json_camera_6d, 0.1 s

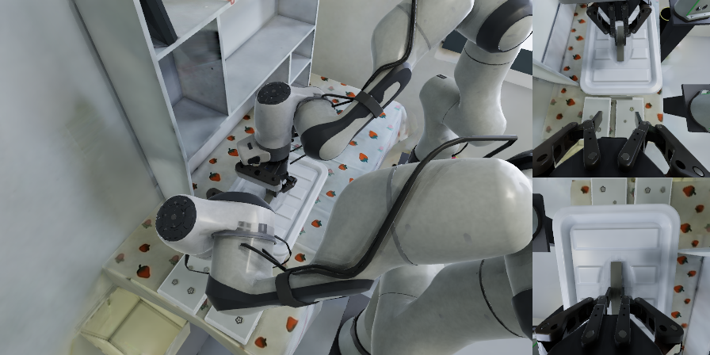R 18 39 958, -1 61 80, -89 -36 27, 23. L -82 171 806, 16 33 93, 89 37 -28, 69. Camera 989, 0 -60 -80
{"right": {"position": [0.018, 0.039, 0.958], "rotation": [-0.452, 0.708, -0.544, -0.892, -0.363, 0.268], "gripper": 0.023}, "left": {"position": [-0.082, 0.171, 0.806], "rotation": [0.433, -0.871, 0.232, 0.888, 0.368, -0.276], "gripper": 0.069}}

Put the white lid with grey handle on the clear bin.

{"right": {"position": [0.025, 0.037, 0.957], "rotation": [-0.448, 0.715, -0.536, -0.894, -0.359, 0.268], "gripper": 0.000}, "left": {"position": [-0.082, 0.171, 0.806], "rotation": [0.433, -0.871, 0.231, 0.888, 0.368, -0.277], "gripper": 0.070}}
